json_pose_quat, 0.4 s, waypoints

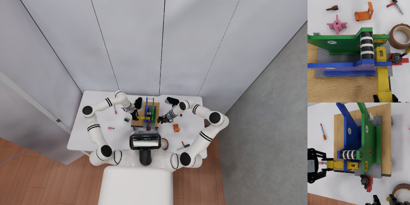R 304 -76 300, 1 44 -90, 4 -90 -44, 22. L 357 107 236, -1 -26 -96, -100 -1 1, 24. Camera -178 -48 1465, 48 2 -88, 6 -100 0
{"right": {"position": [0.304, -0.076, 0.300], "rotation": [0.225, -0.974, -0.016, -0.010], "gripper": 0.022}, "left": {"position": [0.357, 0.107, 0.236], "rotation": [0.097, 0.703, -0.698, 0.092], "gripper": 0.024}}

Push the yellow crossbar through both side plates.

{"right": {"position": [0.304, -0.076, 0.299]}, "left": {"position": [0.357, 0.094, 0.236], "rotation": [0.098, 0.703, -0.698, 0.092], "gripper": 0.000}}
